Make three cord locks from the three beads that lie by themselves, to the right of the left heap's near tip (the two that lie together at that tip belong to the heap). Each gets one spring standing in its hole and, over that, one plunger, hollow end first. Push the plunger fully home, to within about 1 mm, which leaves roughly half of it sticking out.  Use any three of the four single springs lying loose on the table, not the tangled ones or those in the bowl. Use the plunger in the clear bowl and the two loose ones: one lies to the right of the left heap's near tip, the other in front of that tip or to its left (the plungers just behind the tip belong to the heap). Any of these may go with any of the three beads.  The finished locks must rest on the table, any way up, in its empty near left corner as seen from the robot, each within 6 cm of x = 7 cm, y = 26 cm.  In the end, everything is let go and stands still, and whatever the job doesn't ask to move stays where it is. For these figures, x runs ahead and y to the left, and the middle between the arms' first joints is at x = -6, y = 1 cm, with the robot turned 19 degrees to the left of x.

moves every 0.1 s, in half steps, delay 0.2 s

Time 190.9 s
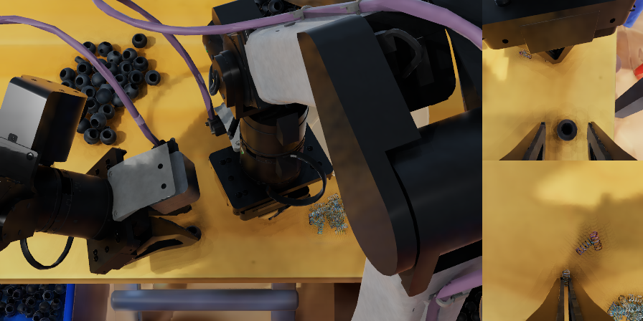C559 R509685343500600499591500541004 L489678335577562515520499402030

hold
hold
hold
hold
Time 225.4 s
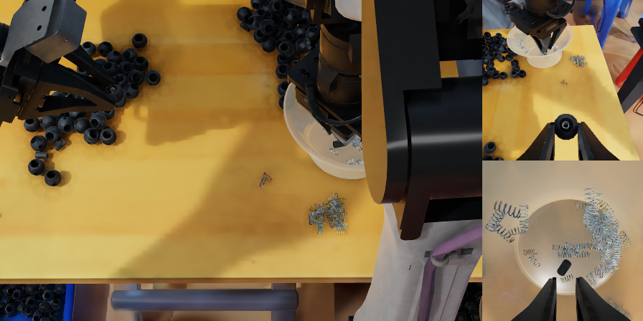C559 R528678362506600505570499429013 L473649354588547494494498400016

L499490508506502501490
L501492506
L501496504
hold
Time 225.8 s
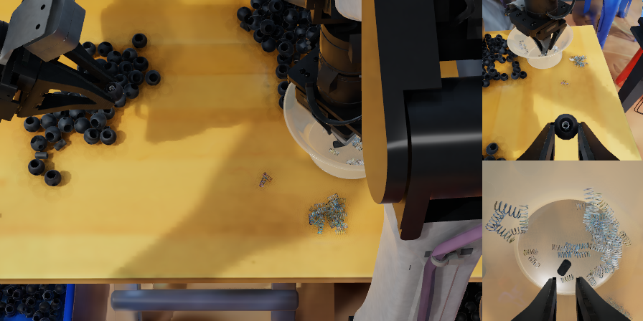C559 R528678362506600505570499429013 L473649354588547494493500400016

hold
L516500502
L531500504
L537500505
L529498504
L506496501
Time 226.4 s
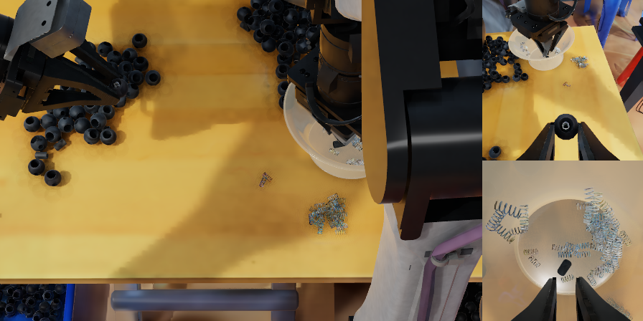C559 R528678362505600505570499429013 L475649355588547493492501400016

L492496499
L485496496
L481496495
L481496493
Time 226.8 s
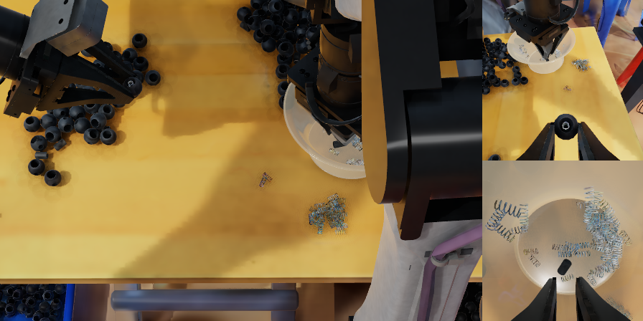C559 R528678362505600504570499429013 L477649355588548493492500400016

L481498493
L485498494
L490498497
L494500499
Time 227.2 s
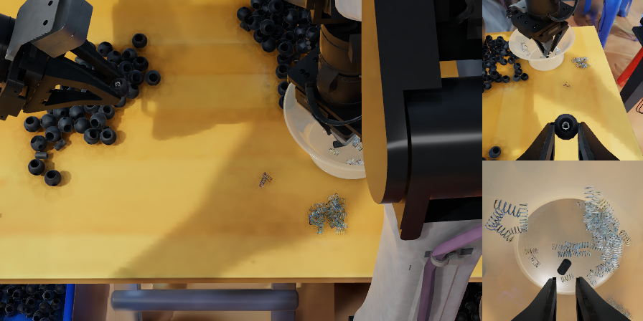C559 R528678361505600504570499429013 L474649355588547494493500400016

hold
hold
hold
hold
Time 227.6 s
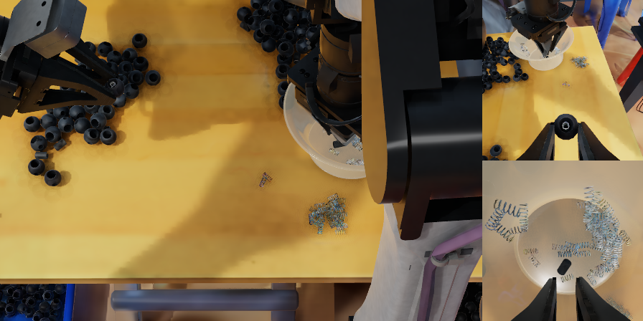C559 R528678361505600504570499429013 L473648355588547494492501400016

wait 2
L517502504
L529500506
L538500509
L531500508
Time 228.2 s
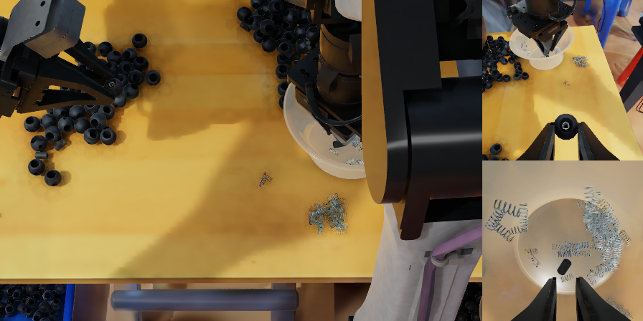C559 R528678361505600504570499429013 L473648355588547494493501400016

L508498503
L494498499
L487496494
L485496492
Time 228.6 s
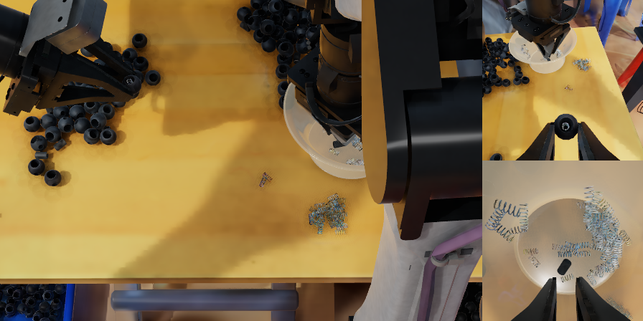C559 R528678361505600504570499429013 L477649356588548493492501400016

L482498490
L484498490
L486498490
L493498493
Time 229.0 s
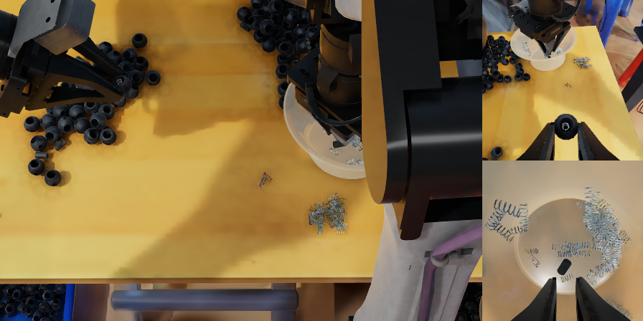C559 R528678361505600504570499429013 L474649356588547494493500400016

L497500494
hold
hold
hold
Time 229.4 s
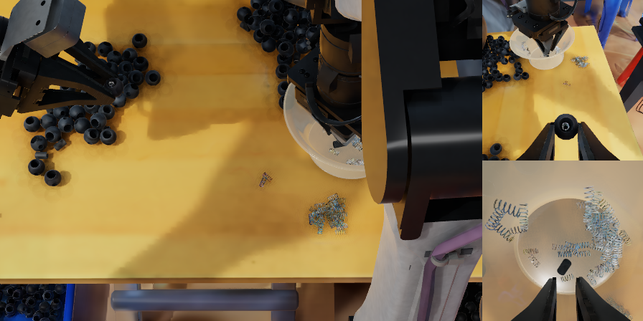C559 R528678361505600504570499429013 L473648355588547494493501400016

L500500498500500502490
L500500498501500506490
L500502498500500512490
L500500498501500520490
L498496500501498524490
L500492502504500526490
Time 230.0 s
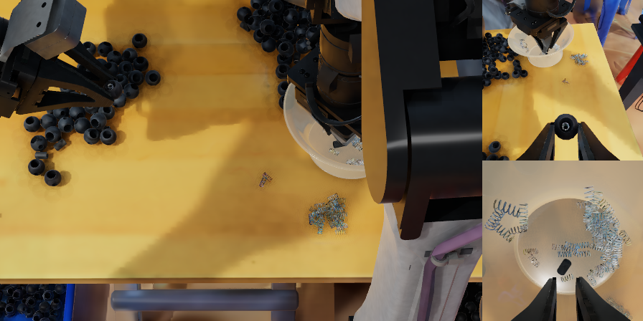C559 R528678361505600504570499429013 L472649354587549494493500400016

L501492504505500521490
L501496504503498518490
L500498502502498512490
L501494504503498508490
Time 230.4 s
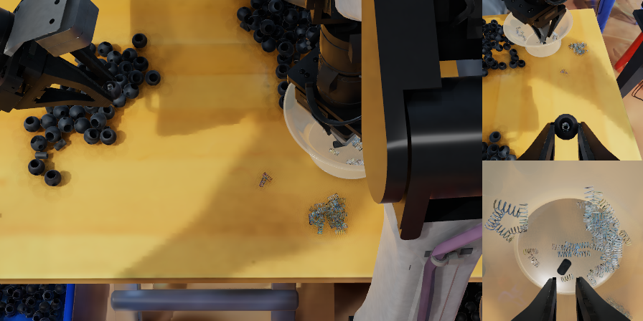C559 R528678361505600504570499429013 L472649354581558493492499400016

L501492506505498505490
L503490506507500503490
L503492504506500501490
L503494504
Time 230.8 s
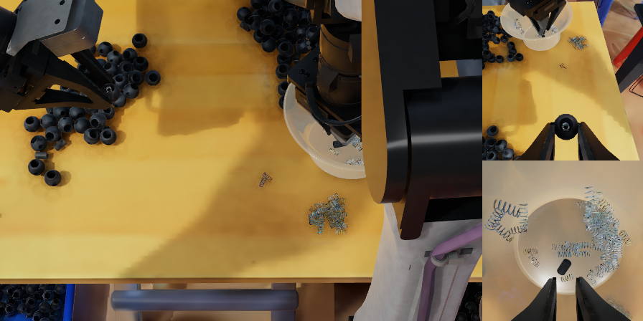C559 R528678361505600504570499429013 L472649354579561493493497400016

hold
hold
hold
hold
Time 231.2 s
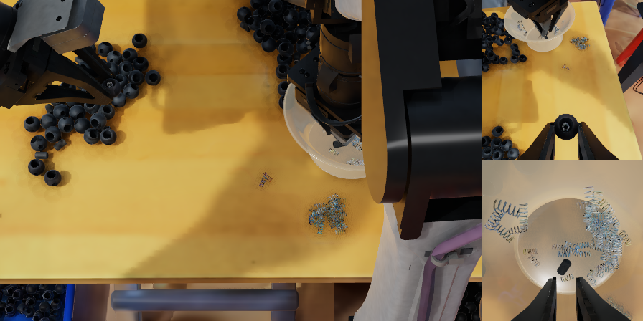C559 R528678361505600504570499429013 L472648355579561494493499400016

R500506500500500500508
R498514500500500500508
R498518502
R496522503
R498518500
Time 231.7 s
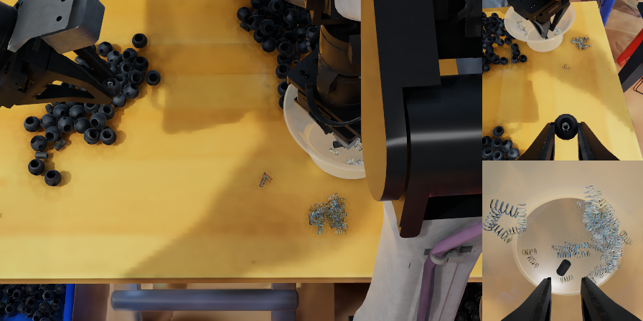C559 R528679361505600503570499429021 L472648355579561495493500400016

R498518498
R499520496
R499522492
R499520490
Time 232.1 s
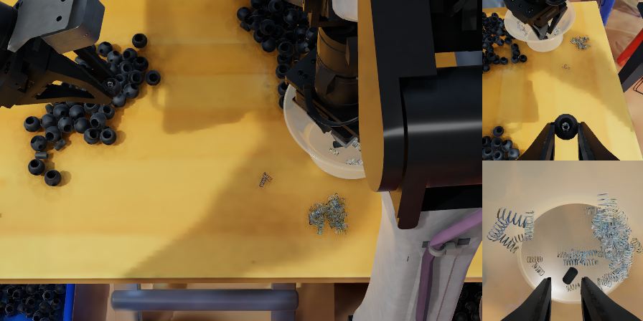C559 R528681363505600505571500429021 L472648355579561495493500400016

R499516490
R499514492
R501512492
R501512490
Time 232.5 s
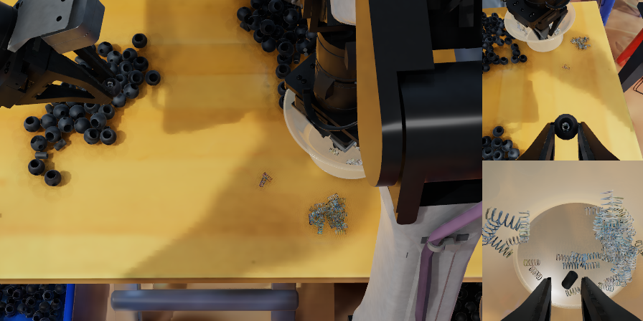C559 R527682363505600504571499429021 L472648355579561495493500400016

R501512490
R501512490
R501508492
R499504496
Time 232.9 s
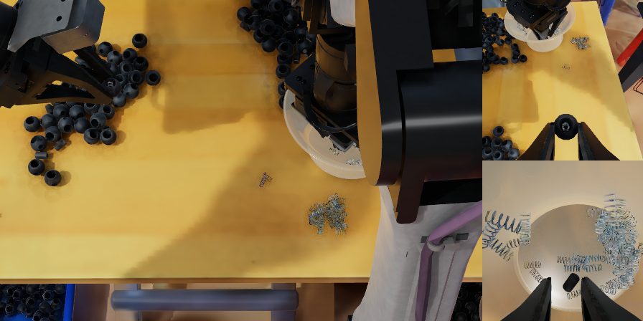C559 R527683362505600505571500429021 L472648355579561495493500400016

hold
hold
hold
hold
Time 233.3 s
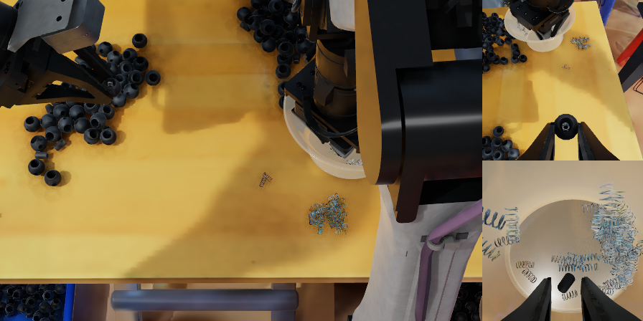C559 R527684362505600504571499429021 L472648355579561495493500400016

hold
hold
R500500500500500500479
R500500500500500500479
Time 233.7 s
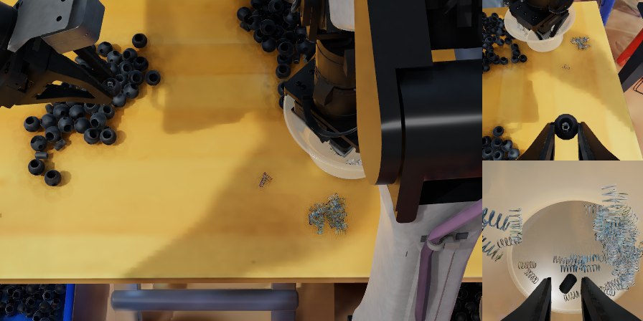C559 R527684362505600504571499429021 L472648355579561495493500400016

R500500500500500500490
R500500500500500500490
R500500500500500500490
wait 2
R500480500
R500460500
R500430500
R501402508
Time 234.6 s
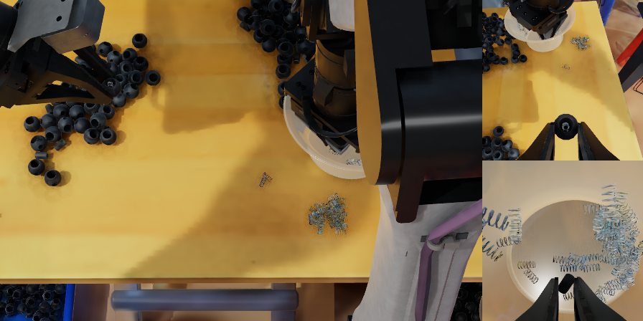C559 R527684361505600503571498429010 L472648355579561495493500400016

R500380512506500501490
R501378504
R481414480500464500490
R462450459496426499490
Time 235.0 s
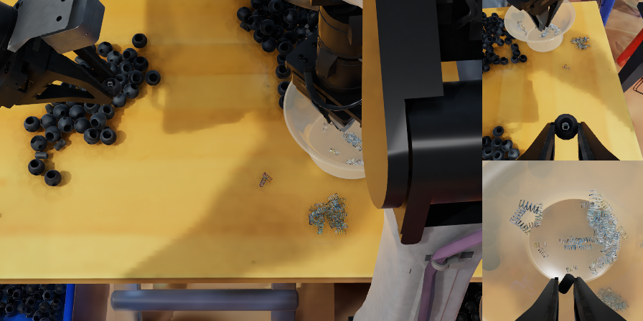C559 R527674363505600504571499429010 L472648355579561495493500400016

R446474447496396499490
R444486447496380499490
R445488451500374500490
R443486458502370502490
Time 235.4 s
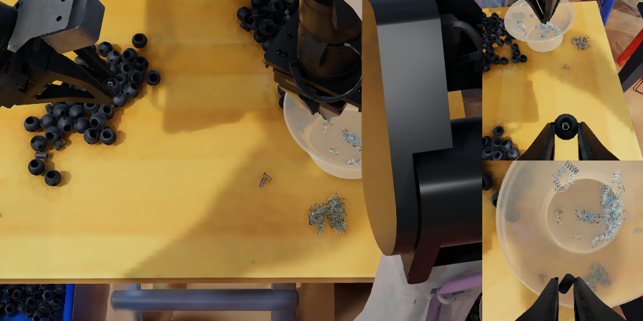C559 R521665359504600506590499456010 L472648355579561495493500400016

R442486460503370504490
R440484464503368504490
R442488464503370504490
R442490462503372504490
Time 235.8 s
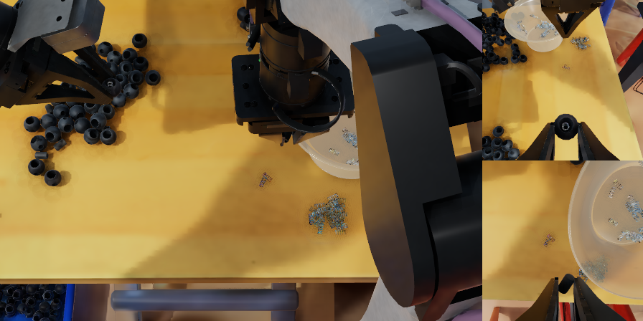C559 R513665352501600505600499508010 L472648355579561495493500400016

R453506466503390504490
R462518473503408504490
R476542485503438506490
R483558496505462505490
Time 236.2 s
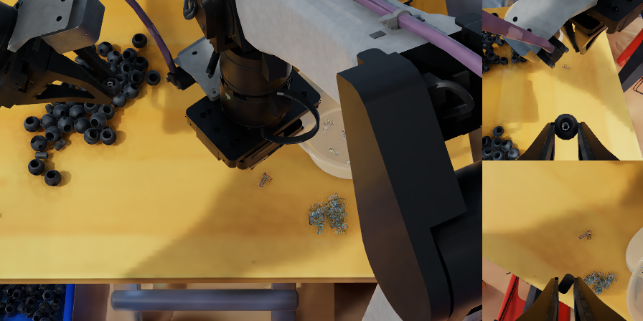C559 R504666346498600503573500568010 L472648355579561495493500400016

R487574506505480507490
R488582512505488505490
R486554516507492507490
R485522520509494509490
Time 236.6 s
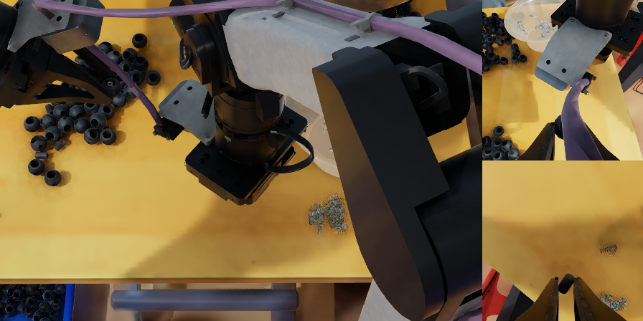C559 R503676343498600501559501581010 L472648355579561495493500400016

R483498521509494509490
R486494516507494507490
R489494508503496506490
R491494505503496506490
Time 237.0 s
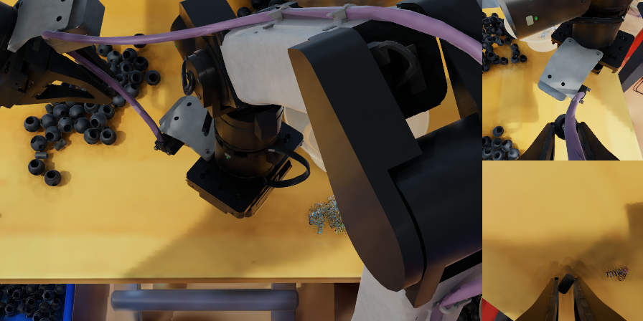C559 R503682345497600503558500581010 L472648355579561495493500400016

R494494503
R494494503
R496494503
R498494502
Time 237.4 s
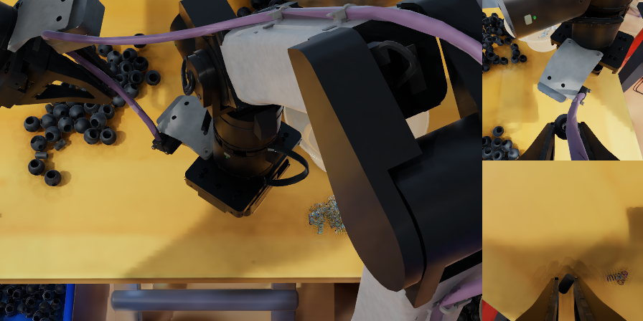C559 R502682345495600503557500582010 L472648355579561495493500400016

R498496502
R500496502
hold
hold
